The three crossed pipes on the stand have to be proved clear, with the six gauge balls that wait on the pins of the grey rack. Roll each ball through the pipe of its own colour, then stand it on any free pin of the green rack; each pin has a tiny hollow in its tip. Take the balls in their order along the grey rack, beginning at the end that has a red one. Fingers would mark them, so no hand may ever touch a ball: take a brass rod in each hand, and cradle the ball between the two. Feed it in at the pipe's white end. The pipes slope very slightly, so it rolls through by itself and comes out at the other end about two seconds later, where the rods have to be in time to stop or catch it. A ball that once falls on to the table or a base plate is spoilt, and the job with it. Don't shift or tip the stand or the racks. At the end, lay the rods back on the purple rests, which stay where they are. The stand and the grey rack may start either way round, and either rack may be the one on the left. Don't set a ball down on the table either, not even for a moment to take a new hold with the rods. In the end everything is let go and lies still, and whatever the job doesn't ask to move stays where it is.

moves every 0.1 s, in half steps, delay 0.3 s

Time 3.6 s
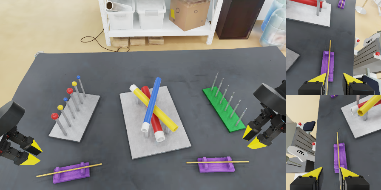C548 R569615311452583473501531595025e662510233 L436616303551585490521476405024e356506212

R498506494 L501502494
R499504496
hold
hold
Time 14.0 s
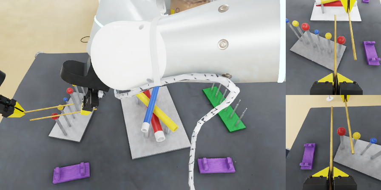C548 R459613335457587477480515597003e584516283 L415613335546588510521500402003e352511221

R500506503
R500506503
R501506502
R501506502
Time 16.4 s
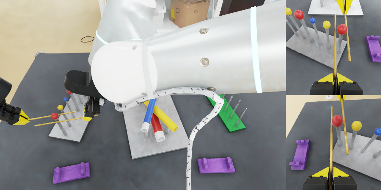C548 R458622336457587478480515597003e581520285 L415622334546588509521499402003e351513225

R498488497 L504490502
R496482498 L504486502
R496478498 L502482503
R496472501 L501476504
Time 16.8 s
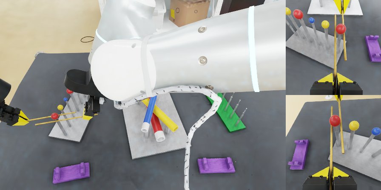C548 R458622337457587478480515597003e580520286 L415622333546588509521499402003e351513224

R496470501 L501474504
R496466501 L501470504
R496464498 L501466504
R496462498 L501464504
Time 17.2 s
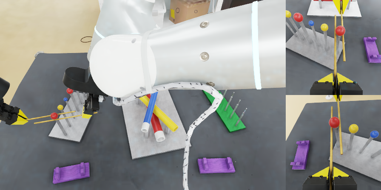C548 R458619337457587477480515597003e581520285 L415619333546588509521498402003e352512223

R496460498 L502464506
R496466498 L501470504
R496470498 L501474504
R498480497 L502480503
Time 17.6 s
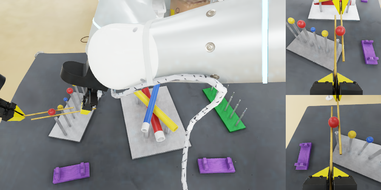C548 R458614337457588477480515597003e582518284 L415614333546588508521498402003e353511221

R498484497 L504486502
R500490497 L503492500
R499494498 L500498500
R499496498
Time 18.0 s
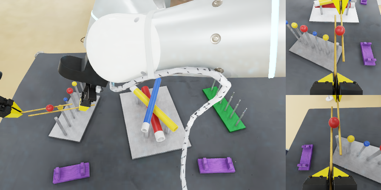C548 R458611337457588478480515597003e582517283 L415611333546588509521499402003e353510219

R499496496
R499496496
R498496497
R499496498
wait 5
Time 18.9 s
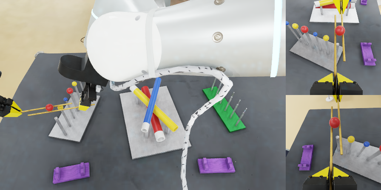C548 R458610337457587478480515597003e583517283 L415610333546588509521499402003e353509219

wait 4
R503500500 L504498499
R506498501 L509498498
R512500499 L515498496
R519502498 L519500495
R526502497 L525500493
R532502498 L529502492
R539504498 L537502492
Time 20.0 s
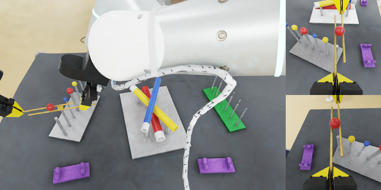C548 R459610337457587478479515597003e584516283 L417610333546588509522499402003e353509219

R543504497 L544502491
R549506495 L550502489
R550504496 L551502488
R553504496 L551502488
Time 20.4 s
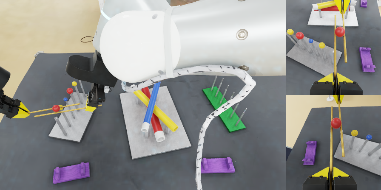C548 R464609335457587477479515597003e589514282 L422610331546588510522499403003e353509219

R553504496 L551502488
R555504495 L553502489
R553504494 L553502489
R552504495 L553500489
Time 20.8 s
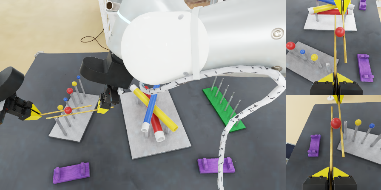C548 R473609334457587477479515597003e596512280 L431610330546588510522499403003e353510221

R552504495 L551500488
R553504496 L551500488
R553504496 L551502488
R553504496 L553502486
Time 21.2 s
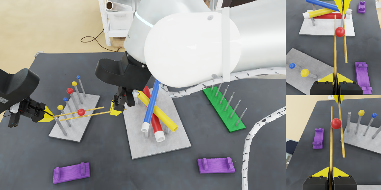C548 R482609332457587477479515597003e603510278 L440610328546588510522499403003e353511224

R552504495 L553502486
R553504494 L553502489
R553504494 L553500489
R553504494 L551500488
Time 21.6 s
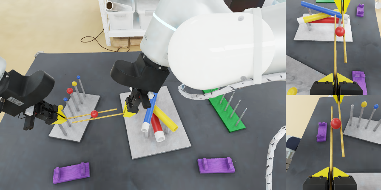C548 R491609330457587477479515597003e611508275 L449610326546588510522499403003e354512228

R552504495 L551500488
R552504495 L551502488
R553504494 L553502489
R553506494 L553500489
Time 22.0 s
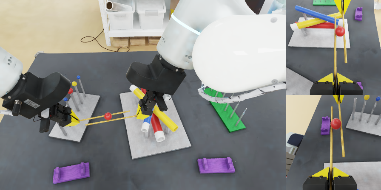C548 R500609328457587477479515597003e618507271 L458610325546588510522499403003e354513233

R553506494 L551500490
R553508494 L548504493
R553510494 L548508493
R555520492 L548516493
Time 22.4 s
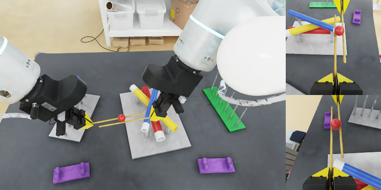C548 R509610327456587478479514597003e625507268 L467610322546588509522499402003e355514238

R554528491 L549522492
R554538491 L548534490
R554544491 L548540490
R553552489 L545550490
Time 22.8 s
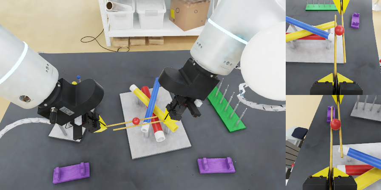C548 R518611325457587478479514597003e632507264 L476612321546588510522499402003e357516245

R553558489 L547556491
R547564489 L542562492
R543566489 L538562493
R527546492 L520540497
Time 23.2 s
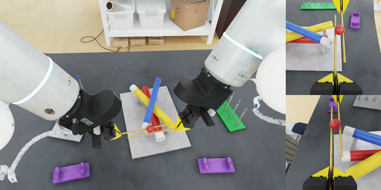C548 R527619324456587478479514597003e636508263 L485619319546588510522500402003e360520254

R521542494 L516536498
R516542498 L514536502
R518544494 L514540499
R515540493 L510534500
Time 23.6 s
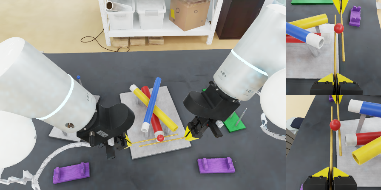C548 R533628322456587478480514597003e638510264 L491628318546588509521499402003e364525263

R510532497 L507528502
R509528498 L504524502
R506524498 L501522502
R506520498 L500518503
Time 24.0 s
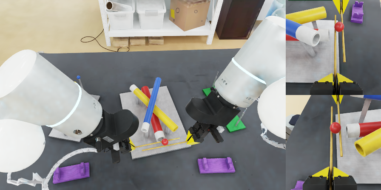C548 R535634322456587478480514597003e638511266 L493635318546588509521499402003e366528268

R504518499 L500516503
R504516499 L500514503
R504518499 L500514503
R504516499 L498514504
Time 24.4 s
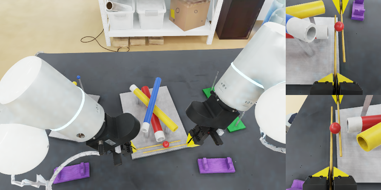C548 R536637322456587478480514597003e638512267 L494638318546588509521499402003e367530270

R503512500 L498510504
R501508502 L497508502
R501504502 L498504501
R501504502 L498504501
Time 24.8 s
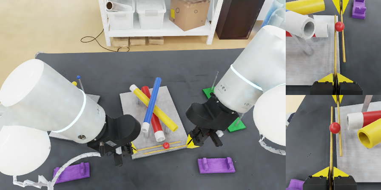C548 R536639322456587478480515597003e637513268 L494639318546588509521499402003e367531271

R503504500 L498504501
R503504500 L498504501
R501504502
hold
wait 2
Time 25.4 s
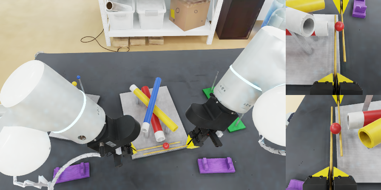C548 R536639322457587478480515597003e637513268 L494640318546588509521499402003e367531271

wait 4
R499500498 L498500501
R496500498 L494500499
R493500498 L493500498
R489500496 L490498497
R488498497 L489498496
R488496497 L491498495
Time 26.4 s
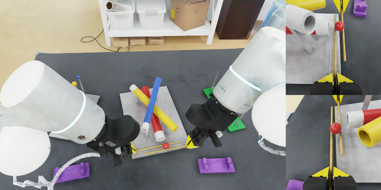C548 R536640322457587478480515597003e637513269 L493640318546588509521499402003e367532271

R489494499 L493498495
R491492502 L496498495
R492490503 L498498497
R494488505
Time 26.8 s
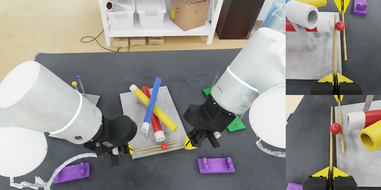C548 R535640322457587477480515597003e636513269 L491640318546588509521499402003e366531270

R494486505
R494486505
R494486505
R497484505
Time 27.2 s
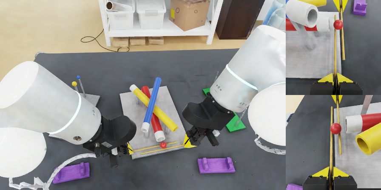C548 R534639322457587477480515597003e635513269 L491640317546588509521499402003e366531270

R497484505
R495458507
R494436505
R491416515
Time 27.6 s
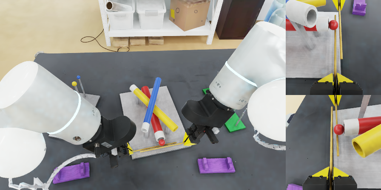C548 R534637323457587477480515597003e636512269 L491640317546588509521499402003e366531269

R492412519
R494426518
R489444531505500503498
R489458541
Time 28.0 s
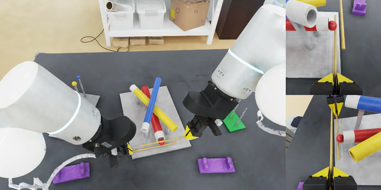C548 R534627324458587476479516597003e638510265 L491640317546588509521499402003e366531269

R487476558504500502498
R485488568507500502498
R483498569
R487502571503500500498
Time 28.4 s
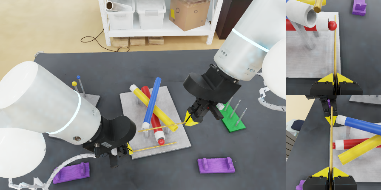C548 R533618331457587478479514597003e638509263 L491640317546588509521499402003e366531269

R487500574504500502498
R487500574504502502498
R488500573504502502498
R488500573
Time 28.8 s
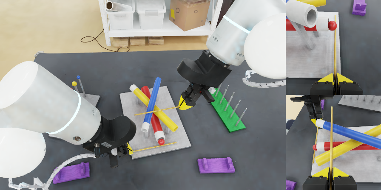C548 R530617344456588481478510597003e632511269 L491640317546588509521499402003e366531269

R487500574504502502498
R485500575506502501498
R486500572
R486500572504500502498
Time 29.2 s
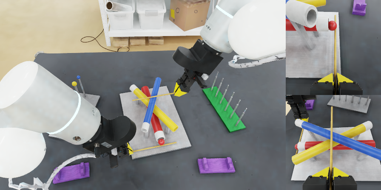C548 R528617358455588484478507597003e627515276 L491640317546588509521499402003e366531269

R486500577505500503498
R488500573504502502498
R485500568
R485502565504500502498
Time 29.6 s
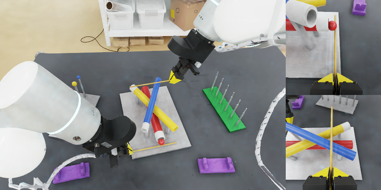C548 R525617371455588486478504597003e620519282 L491640317546588509521499402003e366531269

R488516553
R491530537503502500498
R494550518
R497560505
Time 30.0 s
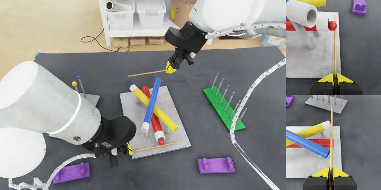C548 R523618384454588489478501598003e614525288 L491640317546588509521499402003e366531269

R500544497
R502540496
R499536498
R500540497
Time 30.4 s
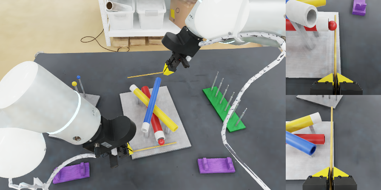C548 R522626388454588491479500598003e611530291 L491640317546588509521499402003e366531269

R501534494
R499526496
R499520496
R499518496
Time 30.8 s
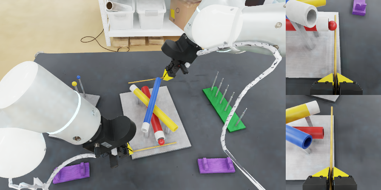C548 R522632388454588490479500598003e611532293 L491640317546588509521499402003e366531269

R501516494
R499514496
R499514496
R499514496
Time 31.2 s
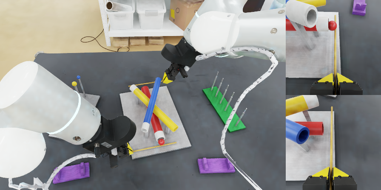C548 R522636388454588490479500598003e610534294 L491640317546588509521499402003e366531269

R502512496
R502508496
R502504496
R499502496
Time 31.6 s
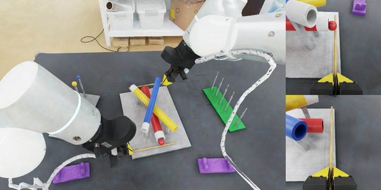C548 R522638388454588490479500598003e610534294 L491640317546588509521499402003e366531269

hold
hold
hold
hold
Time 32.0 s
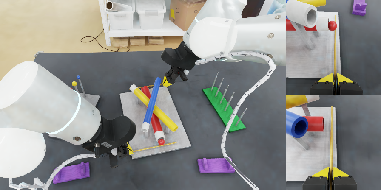C548 R522639387454588490479500598003e610535294 L491640317546588509521499402003e366531269

L500500503
L499498506
L498496507
L497494510
L497492512
L497492512
L497492512
L499494508
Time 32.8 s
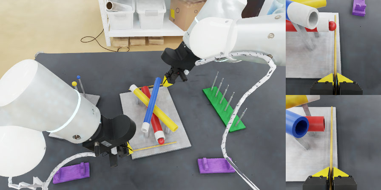C548 R523639387454588490479500598003e610535294 L491639318546588509521499402003e365531269

L499494506
L500482500
L502470496
L505444496
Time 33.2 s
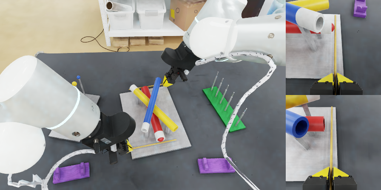C548 R523639387454588490479500598003e610535294 L491638319546588509521499402003e365530268

L505428496
L504432502
L502434509
L500432513
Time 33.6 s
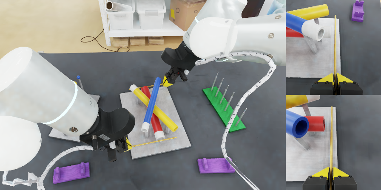C548 R523639387454588490479500598003e610535294 L490632318546588508522498402003e365527265

L498446532
L495468549
L491488566
L490496574
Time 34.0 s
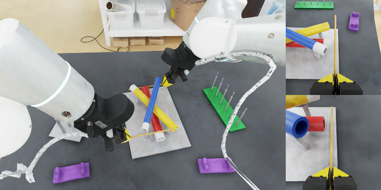C548 R523639387454588490479500598003e610535294 L490620319546588508521498402003e364522260

L489500577
L489500577503498500497
L489498577
L489498577
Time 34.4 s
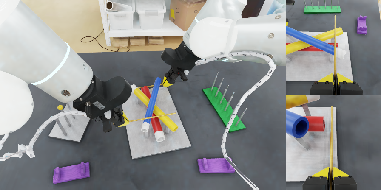C548 R523639387454588490479500598003e610535294 L488617331546588509520499402003e365523261

L488498578
L489500577
L489500577
L491500579
